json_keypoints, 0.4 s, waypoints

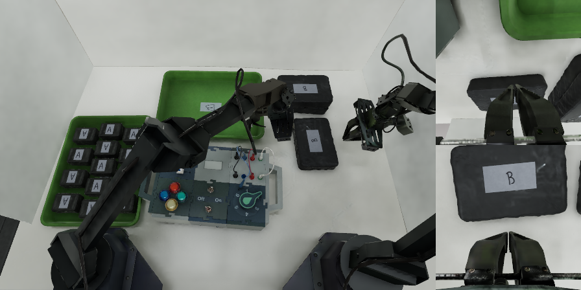R 355 -372 71, 1 22 -98, 100 -7 -1, 0. L 380 -198 69, -4 -34 -94, 100 -9 -1, 0. Camera -3 0 746, 44 3 -90, 1 -100 -2
{"right": {"points": [353.7, -398.2, 188.2, 345.0, -370.9, 71.2, 365.0, -372.3, 71.1]}, "left": {"points": [385.6, -156.2, 181.7, 390.4, -198.5, 69.1, 370.4, -196.7, 69.4]}}

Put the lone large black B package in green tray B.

{"right": {"points": [353.5, -398.0, 187.9, 344.9, -370.7, 71.0, 364.8, -372.1, 70.9]}, "left": {"points": [383.7, -162.9, 186.4, 390.5, -206.3, 74.3, 370.6, -204.5, 74.2]}}
